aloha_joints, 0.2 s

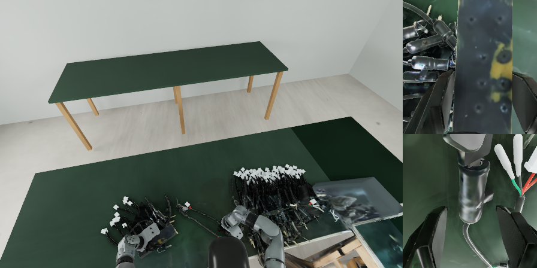R joints -87 -32 71 20 -77 -63 23, 289 -19 20, 12 21 -97, -66 75 8, 44. L joints -24 120 -54 2 -71 -14 -55, 211 291 113, 29 -48 -82, -84 -54 2, 50. Camera -61 77 1102, 68 0 -73, -2 -100 -2
[-0.423, 2.099, -0.946, 0.040, -1.241, -0.240, -0.966, 0.61, -1.516, -0.553, 1.245, 0.347, -1.344, -1.099, 0.401, 0.53]

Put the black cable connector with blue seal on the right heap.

[-0.423, 2.099, -0.946, 0.040, -1.241, -0.240, -0.966, 0.09, -1.508, -0.544, 1.256, 0.360, -1.373, -1.083, 0.384, 0.49]
